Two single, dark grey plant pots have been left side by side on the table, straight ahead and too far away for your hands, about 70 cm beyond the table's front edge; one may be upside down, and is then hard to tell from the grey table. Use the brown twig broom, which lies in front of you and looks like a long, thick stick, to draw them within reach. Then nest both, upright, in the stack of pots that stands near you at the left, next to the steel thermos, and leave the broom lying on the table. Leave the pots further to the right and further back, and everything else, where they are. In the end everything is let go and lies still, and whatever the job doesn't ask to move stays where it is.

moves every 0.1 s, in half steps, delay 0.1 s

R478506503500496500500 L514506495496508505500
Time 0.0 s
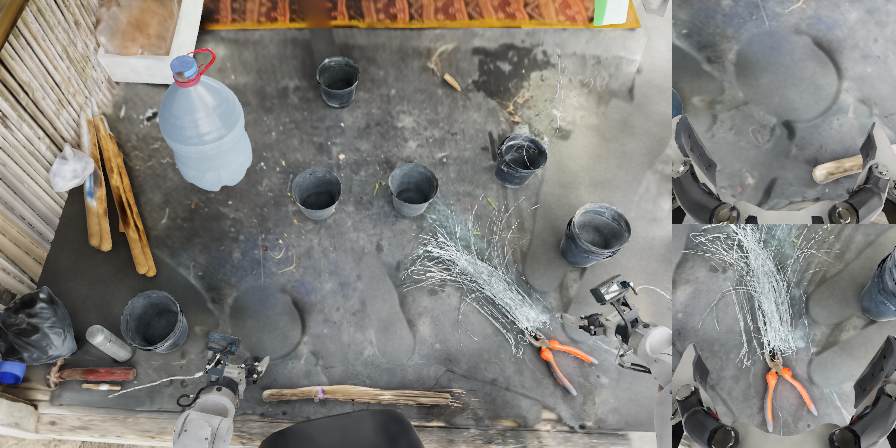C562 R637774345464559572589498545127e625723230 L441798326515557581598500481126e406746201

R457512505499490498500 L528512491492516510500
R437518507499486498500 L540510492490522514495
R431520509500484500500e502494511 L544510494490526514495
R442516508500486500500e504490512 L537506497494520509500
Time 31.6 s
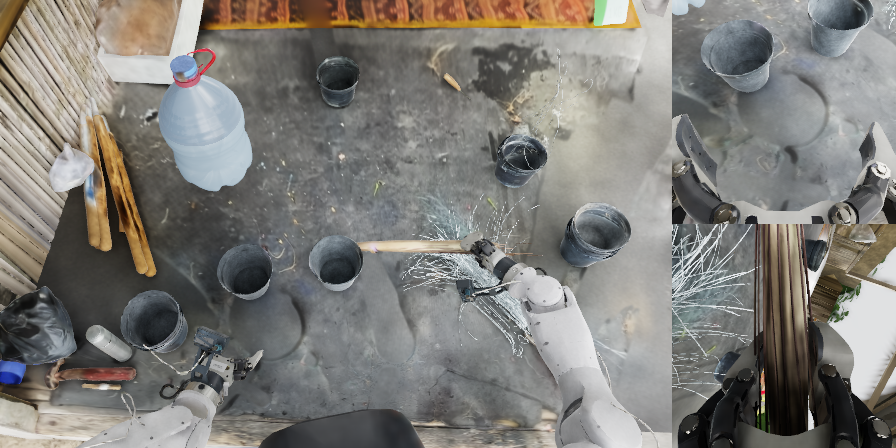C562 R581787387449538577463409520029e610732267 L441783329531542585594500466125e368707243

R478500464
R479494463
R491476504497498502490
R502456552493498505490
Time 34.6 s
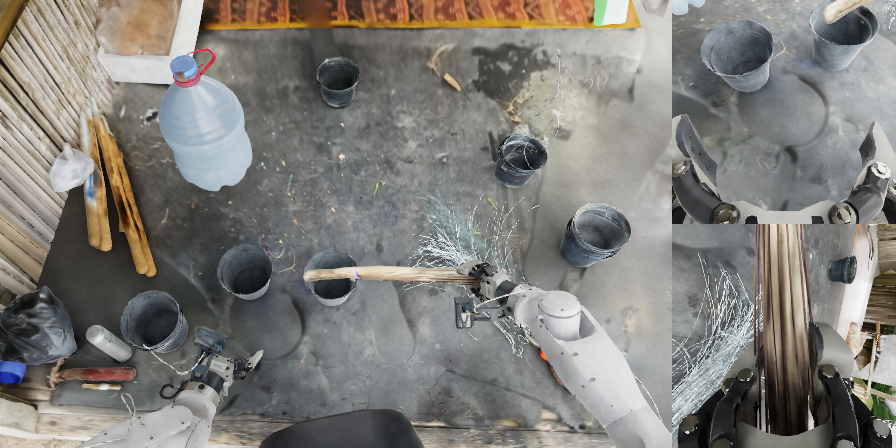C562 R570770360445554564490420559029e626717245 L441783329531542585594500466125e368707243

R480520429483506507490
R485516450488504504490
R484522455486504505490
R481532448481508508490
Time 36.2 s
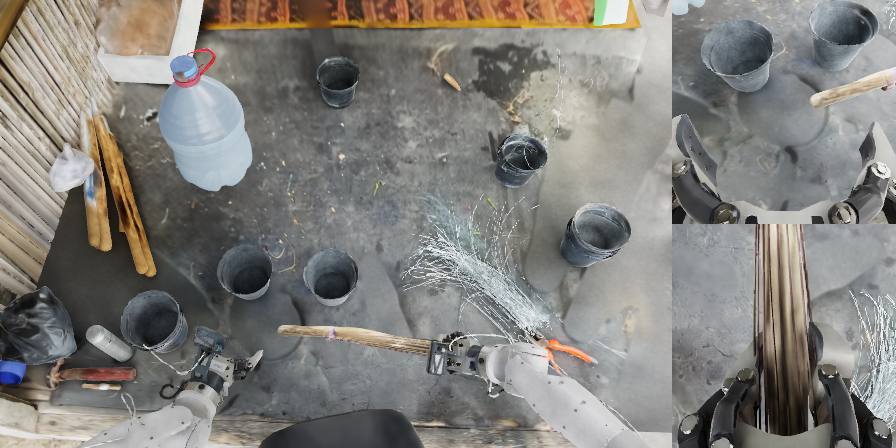C562 R554807323439571534521473594029e625722242 L441783329531542585594500466125e368707243

R488560469478504510490e486540505
R494560480477504513490
R500564486476504514490
R500550490482504510490
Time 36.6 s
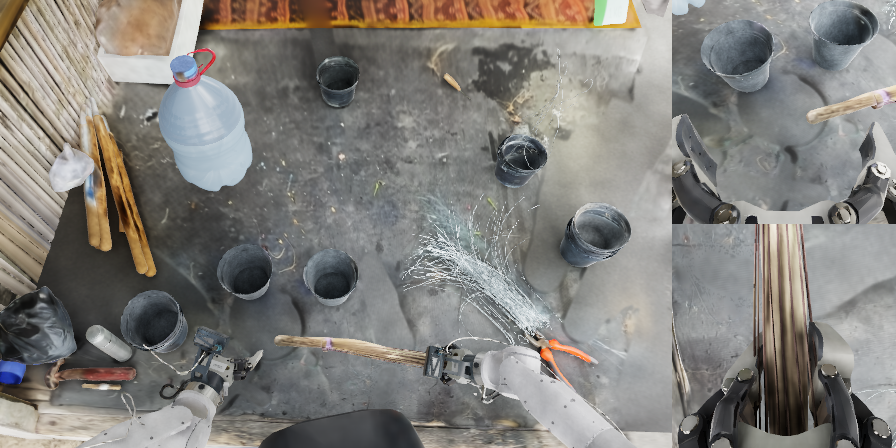C562 R553818319434570525525489596029e622728244 L441783329531542585594500466125e368707243

R502544492487504509490
R500540493488502511490
R502540489487502509490
R502532492487502506490
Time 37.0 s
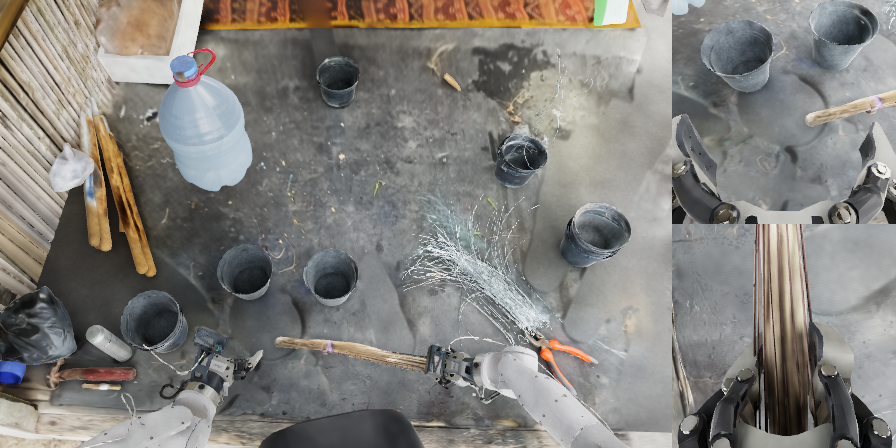C562 R553826318430568520528500596029e618734247 L441783329531542585594500466125e368707243

R498520494493500505490
R498514497495500503490
R499514496493500505490
R498516494493500505490
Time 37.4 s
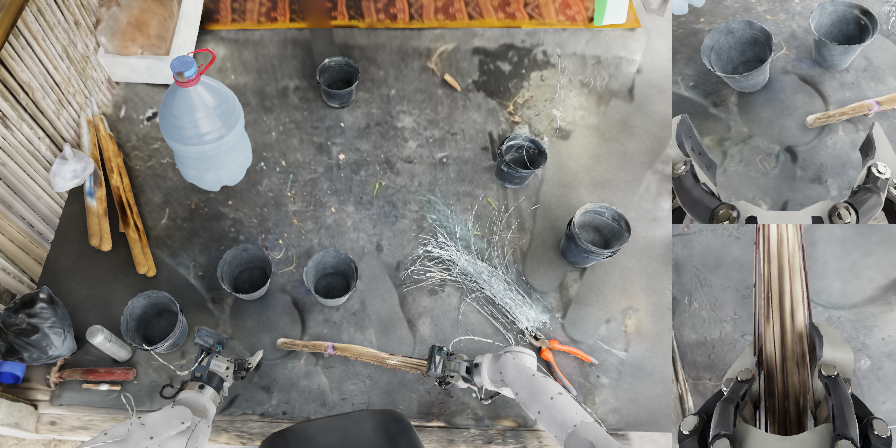C562 R553830317428567518528505596029e616737248 L441783329531542585594500466125e368707243

R498516494495500503490
R498516494495500503490
R500516493495500503490
R501512494e499496513
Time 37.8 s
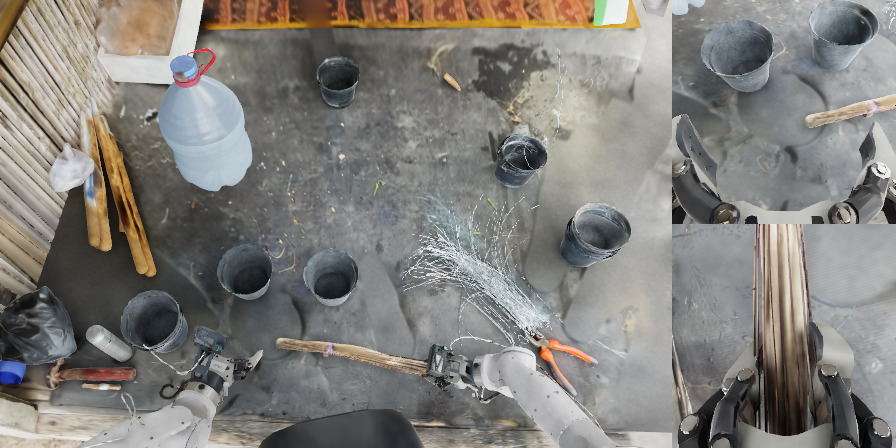C562 R553832317426565516529509595029e615738250 L441783329531542585594500466125e368707243

R501508494497500499527e501492512
R502504496499498498527
R505504497499498498522
R505506494499500498505
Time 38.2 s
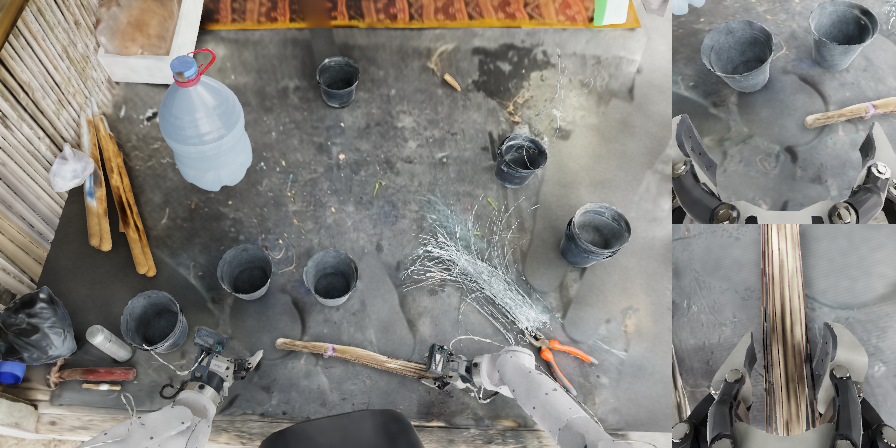C562 R552833318425565516529510595054e614738251 L441783329531542585594500466125e368707243

R504506492
R503506491
R502504496
hold
